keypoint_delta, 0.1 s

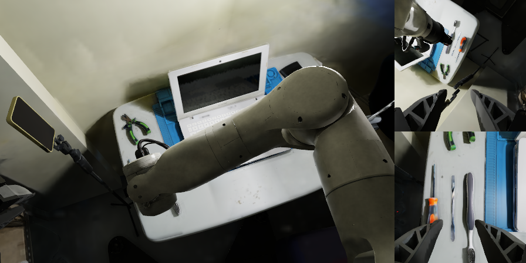R -112 775 207, -11 95 29, 92 -1 40, 47. L -303 509 102, 22 89 40, -61 45 -66, 34. Camera 860, 0 91 42, 100 0 0

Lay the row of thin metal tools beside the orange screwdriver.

R521449490495500497503501501 L500500500497502497503498503
